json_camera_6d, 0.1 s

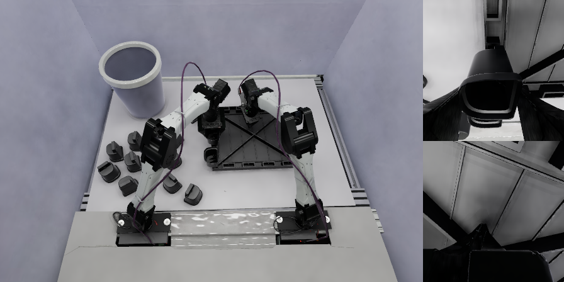R 181 -78 1123, -10 25 96, 93 -32 18, 0. L 3 -37 996, 4 34 94, 100 -7 -2, 61. Camera 960, -1 -49 -87
{"right": {"position": [0.181, -0.078, 1.123], "rotation": [-0.349, -0.914, 0.206, 0.932, -0.316, 0.177], "gripper": 0.000}, "left": {"position": [0.003, -0.037, 0.996], "rotation": [-0.057, -0.939, 0.339, 0.997, -0.068, -0.021], "gripper": 0.061}}

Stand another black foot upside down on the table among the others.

{"right": {"position": [0.187, -0.051, 1.135], "rotation": [-0.353, -0.900, 0.257, 0.932, -0.315, 0.177], "gripper": 0.000}, "left": {"position": [0.005, -0.055, 0.962], "rotation": [-0.064, -0.953, 0.295, 0.993, -0.090, -0.073], "gripper": 0.020}}
